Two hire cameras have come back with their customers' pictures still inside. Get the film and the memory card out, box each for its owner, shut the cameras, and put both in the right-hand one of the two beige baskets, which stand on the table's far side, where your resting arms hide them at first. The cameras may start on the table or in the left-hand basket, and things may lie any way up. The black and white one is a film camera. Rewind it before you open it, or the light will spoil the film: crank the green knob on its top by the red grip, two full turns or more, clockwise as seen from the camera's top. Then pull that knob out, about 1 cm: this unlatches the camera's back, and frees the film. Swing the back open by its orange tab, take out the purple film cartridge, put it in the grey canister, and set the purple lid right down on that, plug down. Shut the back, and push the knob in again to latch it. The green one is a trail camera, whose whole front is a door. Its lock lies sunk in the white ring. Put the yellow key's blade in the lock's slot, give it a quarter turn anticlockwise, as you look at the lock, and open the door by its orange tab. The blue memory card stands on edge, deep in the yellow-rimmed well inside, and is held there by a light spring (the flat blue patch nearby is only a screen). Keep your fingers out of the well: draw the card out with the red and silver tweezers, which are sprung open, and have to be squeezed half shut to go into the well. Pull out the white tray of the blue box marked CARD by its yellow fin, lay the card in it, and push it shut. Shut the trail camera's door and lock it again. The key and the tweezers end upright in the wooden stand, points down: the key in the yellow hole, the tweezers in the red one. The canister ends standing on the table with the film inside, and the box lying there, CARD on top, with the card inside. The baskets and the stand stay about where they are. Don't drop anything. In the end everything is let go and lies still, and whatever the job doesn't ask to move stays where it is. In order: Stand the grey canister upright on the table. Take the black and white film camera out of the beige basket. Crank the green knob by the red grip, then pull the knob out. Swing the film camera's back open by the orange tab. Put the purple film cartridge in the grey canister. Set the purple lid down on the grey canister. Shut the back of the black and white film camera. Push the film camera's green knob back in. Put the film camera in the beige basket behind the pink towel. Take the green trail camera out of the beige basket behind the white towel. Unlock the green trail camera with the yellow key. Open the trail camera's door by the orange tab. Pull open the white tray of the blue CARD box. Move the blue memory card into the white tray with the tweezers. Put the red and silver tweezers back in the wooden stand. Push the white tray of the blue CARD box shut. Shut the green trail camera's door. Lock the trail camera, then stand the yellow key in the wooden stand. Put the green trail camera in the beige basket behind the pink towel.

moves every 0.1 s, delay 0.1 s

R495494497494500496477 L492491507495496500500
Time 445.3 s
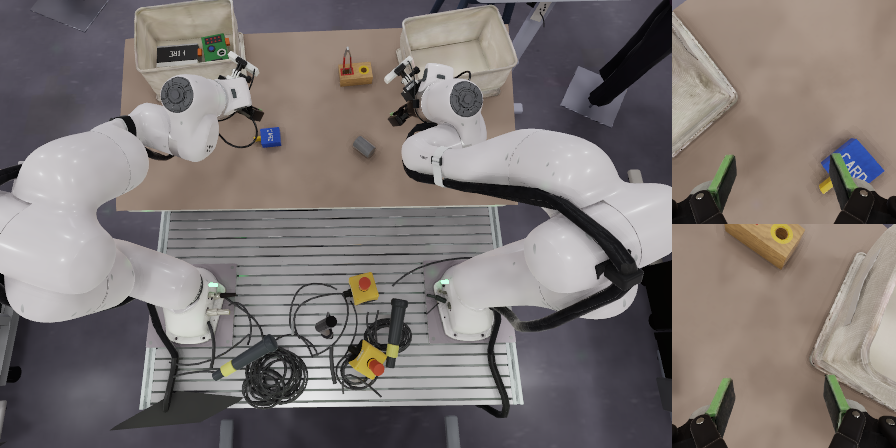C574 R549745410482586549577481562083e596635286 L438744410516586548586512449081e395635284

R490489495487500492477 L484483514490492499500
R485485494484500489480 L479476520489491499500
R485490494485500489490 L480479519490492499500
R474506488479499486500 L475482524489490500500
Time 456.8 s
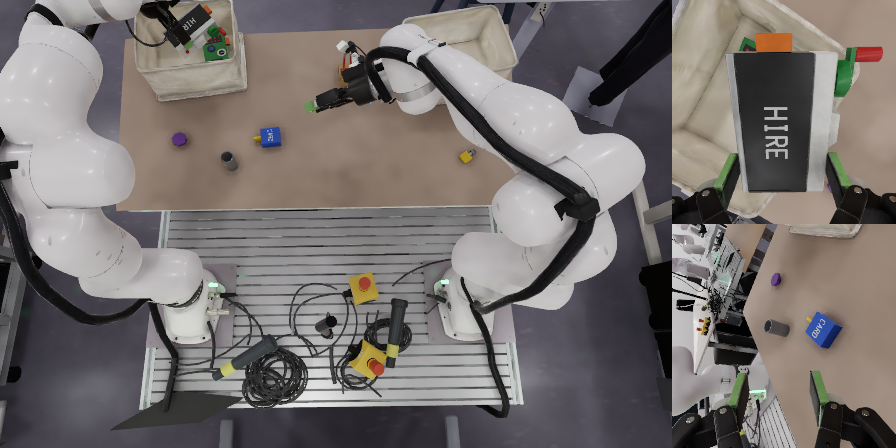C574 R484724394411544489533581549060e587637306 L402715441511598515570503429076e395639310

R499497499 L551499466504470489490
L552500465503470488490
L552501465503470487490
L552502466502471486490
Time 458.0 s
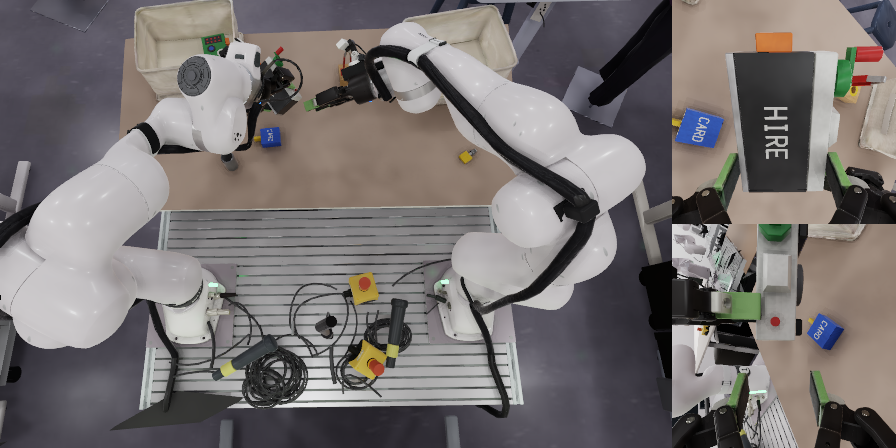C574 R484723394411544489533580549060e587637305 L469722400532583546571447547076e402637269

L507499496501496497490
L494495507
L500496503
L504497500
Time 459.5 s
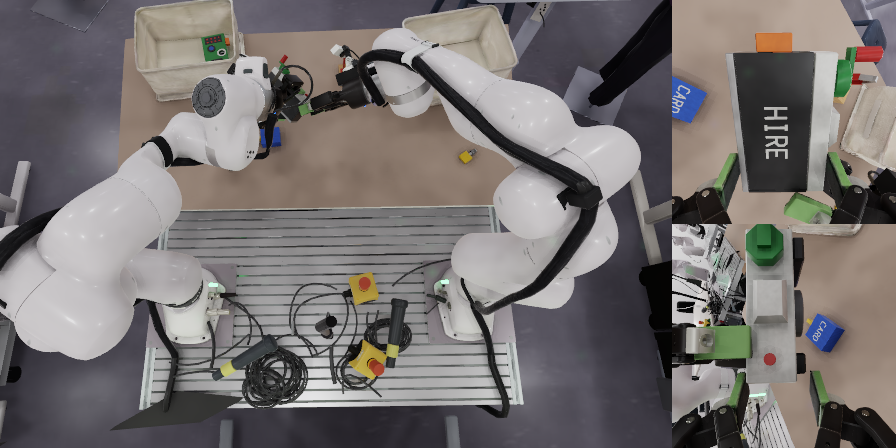C574 R480727393411543490534581548060e588638310 L473723398533581549563443552076e403638267

R480509500
R484507501
R492503502
R497501501
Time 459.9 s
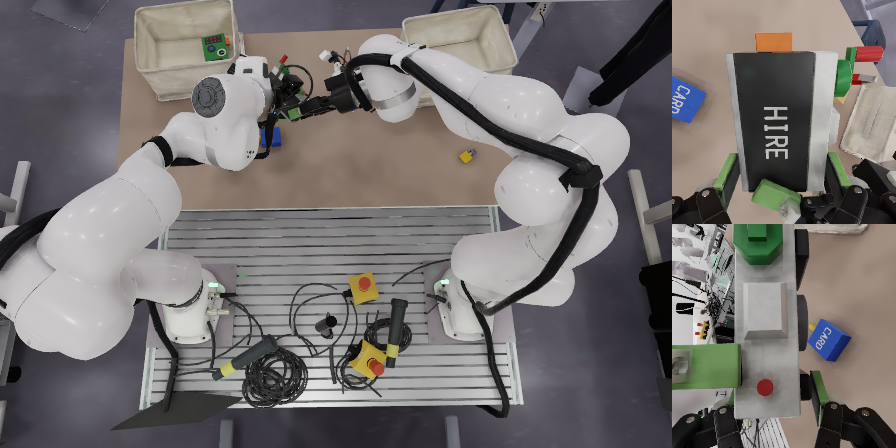C574 R473731393410543490534581548060e588640315 L473723398533581549563442552076e403638267

R500499501500501500460
R501500500500500500460
R500500500500500500460
R501501501500500500460
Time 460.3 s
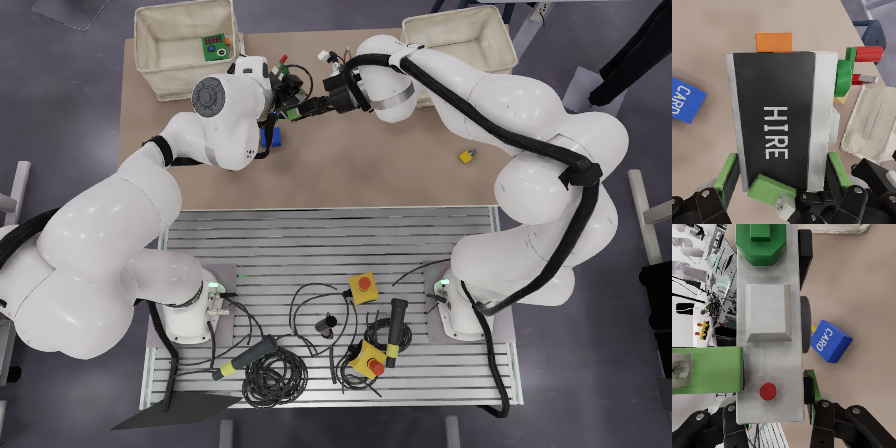C574 R472730393410543490534581548050e588640316 L473723398533581549563443553076e403638267

R501501501500500500460
R501501501500500500460
hold
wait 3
L500499499501500500514
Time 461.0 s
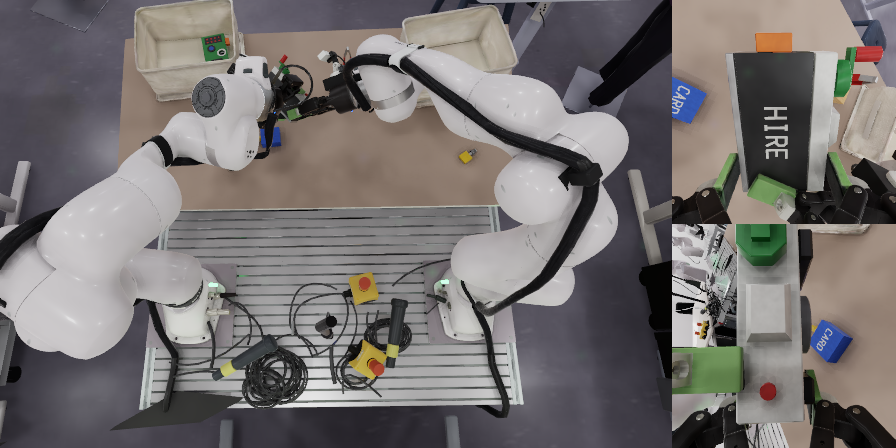C574 R472730393410543490534581548050e588640316 L473723398533581549563442553076e403638267

L500499499501500500506
L500499499500500500506
hold
R498496500 L491495493
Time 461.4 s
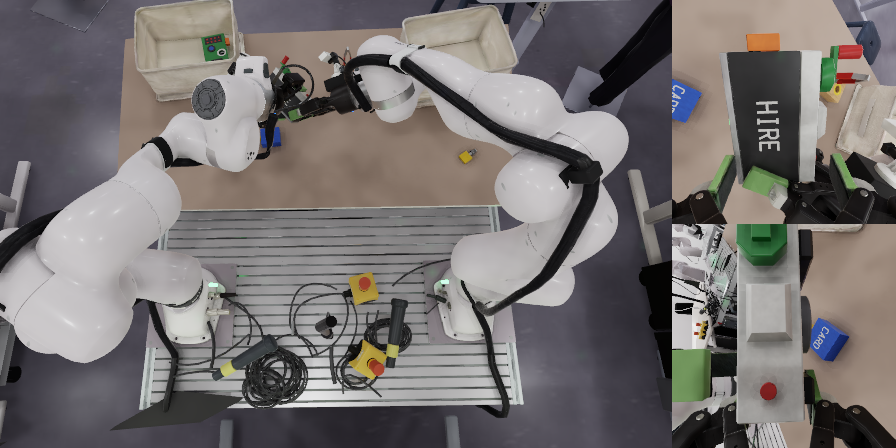C574 R473732393411544490534581547050e588640316 L474721398534580550563441551082e403638265

R498496500 L486482487
R499498499 L483473480
L483475479
L489491490
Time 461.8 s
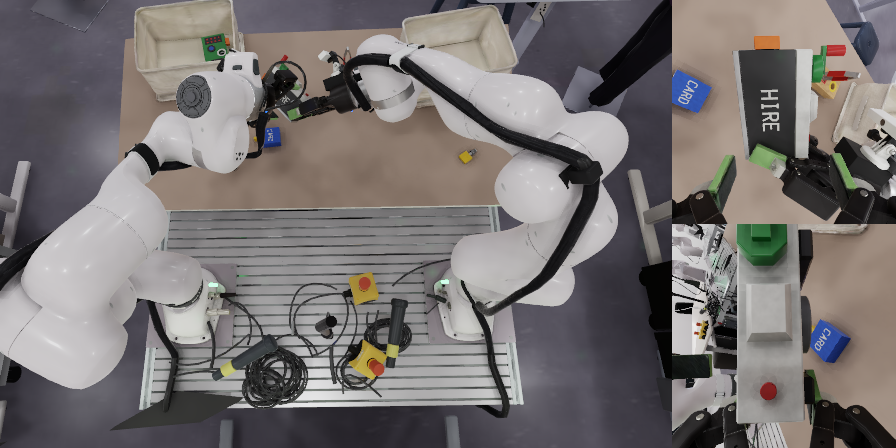C574 R473731393411544490534581548050e588640316 L470711392534580550563441551082e400641256

L495502497
R508501504506497497490 L498509502
R517503508512494494490 L498507502
R525505512514492492490 L498506501
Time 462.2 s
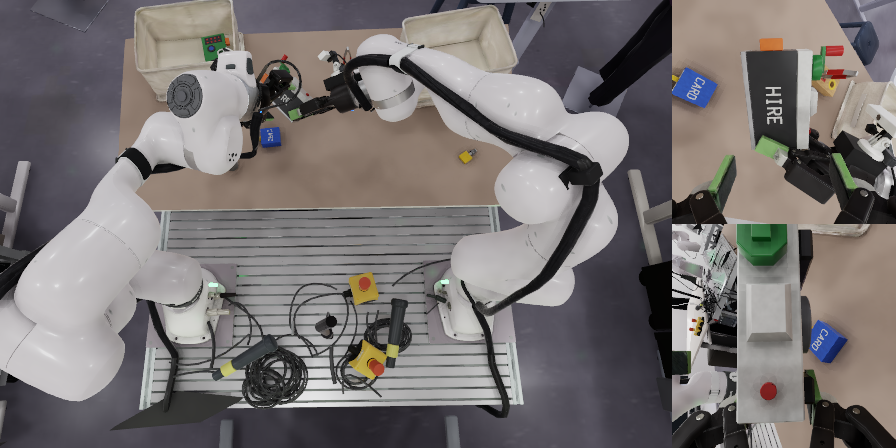C574 R474731394412546490534577554050e588640316 L469709390534580550563442552082e399643252

R525506512514491493490 L498506500
R535512516519486490490 L498506500
R544516521524482487490 L498504501
R549521523524480486490 L498504501
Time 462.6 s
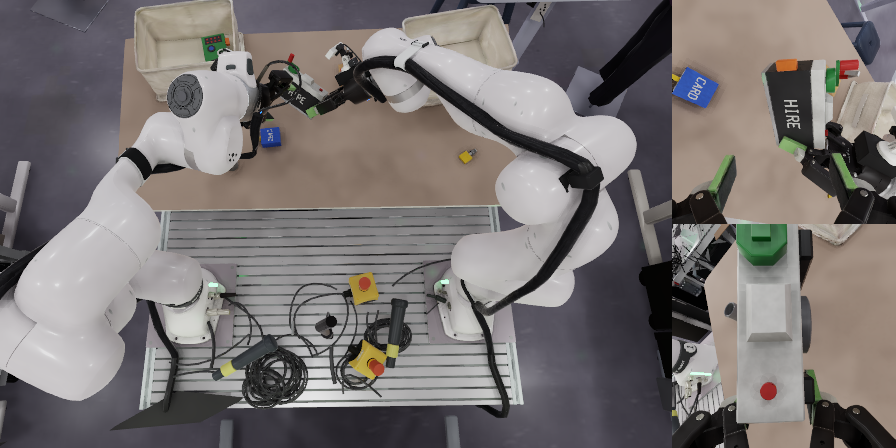C574 R487735401420560490531554578050e590640315 L469710390533580550563442552082e399642252

R547524522522478487490 L498504501
R546530522520477487490 L498504501
R546532524520476486490 L498504501
R537528520516480489490 L498504501
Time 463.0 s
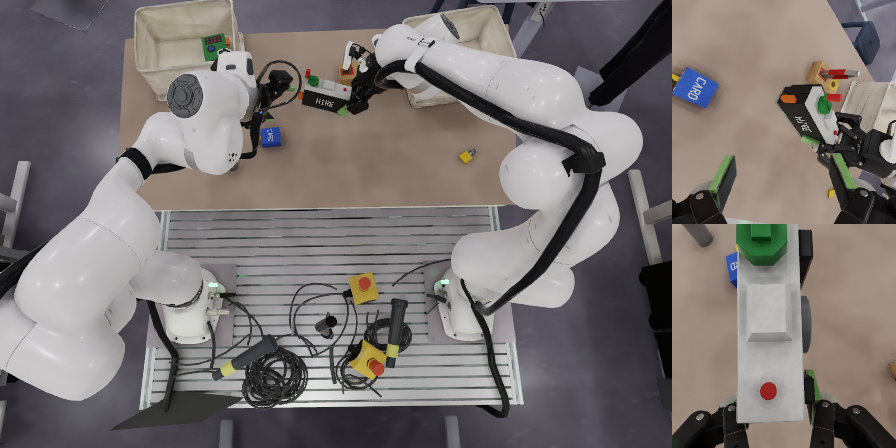C574 R507746410437577490508520598050e593641320 L469710390533580549563442552082e399642252

R527523514511484491490 L499502501
R521519511509486493490
R521519512509486493490
R511512508505492496490
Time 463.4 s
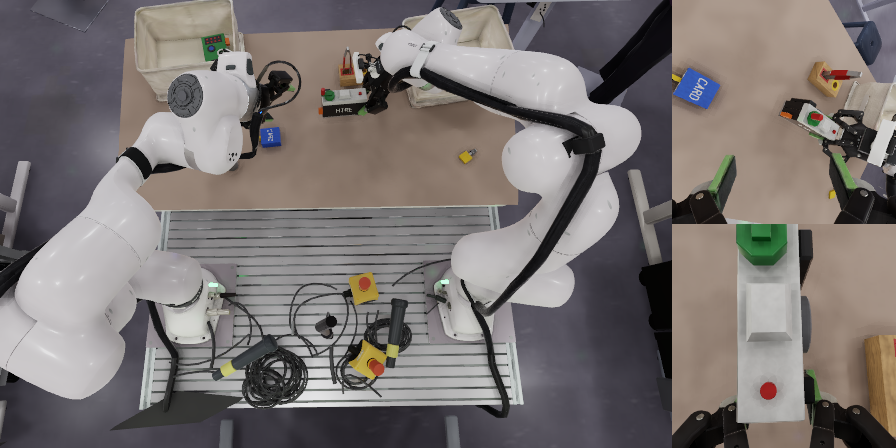C574 R519756416449585490485502599050e595644326 L468710391533581549563442552082e399642252

R502505503
R497498501
hold
hold
